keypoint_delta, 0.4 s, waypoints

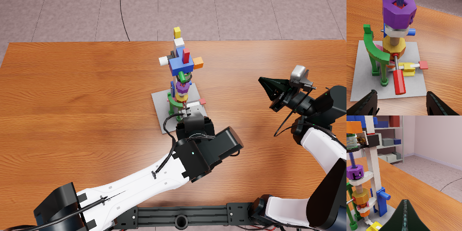R 274 528 329, -79 0 61, 61 2 79, 0. L 62 584 225, -5 57 82, 97 -16 17, 46. Camera 795, 1 93 38, 100 -1 0

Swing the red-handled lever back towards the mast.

R500500500 L414513473563486483554468535
